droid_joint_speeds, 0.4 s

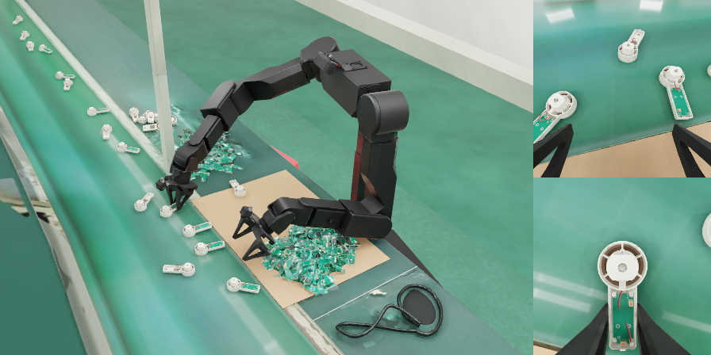R joints -61 22 83 -65 -70 -14 55, 576 -106 17, 31 16 -94, 49 -87 2, 26. L joints 2 -5 1 108 6 0 -57, 449 226 66, 80 -2 -60, -2 -100 1, 99. Camera 823 1487 1213, -28 -78 -56, -94 34 0

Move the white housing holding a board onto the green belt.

[0.00, 0.00, -0.01, 0.01, 0.00, 0.01, 0.00, 0.80, 0.00, 0.00, 0.00, 0.00, 0.00, 0.00, 0.00, 0.01]
